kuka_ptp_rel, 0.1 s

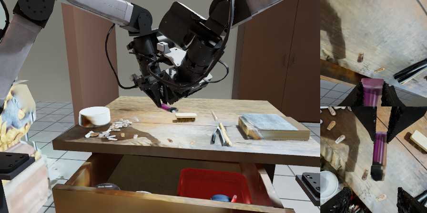R joints 76 92 65 -31 27 18, 171 -37 142, 55 34 -76, 69 -69 19, 49. L joints -51 121 103 -60 17 -94, 248 14 102, -11 -33 -94, 66 -73 18, 21. Camera -409 -67 287, 95 12 -29, 13 -99 0

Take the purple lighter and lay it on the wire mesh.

R: PTP_REL {A1 0.11, A2 0.02, A3 -0.14, A4 0.14, A5 0.19, A6 0.11}
R: GRIP(49.5)
L: PTP_REL {A1 0.03, A2 0.10, A3 0.02, A4 -0.02, A5 0.01, A6 0.02}
L: GRIP(8.5)
